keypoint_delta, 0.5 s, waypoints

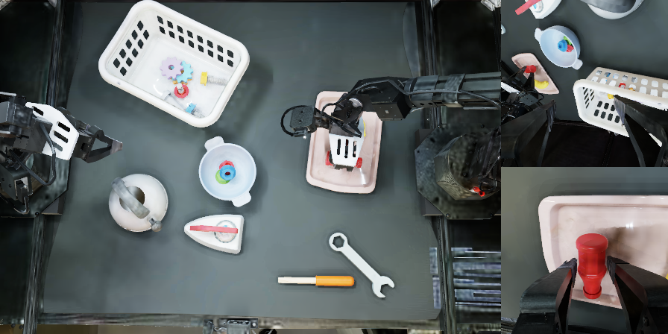R 183 964 228, -4 96 -27, 17 28 95, 31. L -249 745 208, 51 86 1, -75 45 48, 60. Camera 998, -1 98 21, 100 1 0

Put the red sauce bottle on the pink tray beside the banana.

R502509499499495483506505516 L500500500
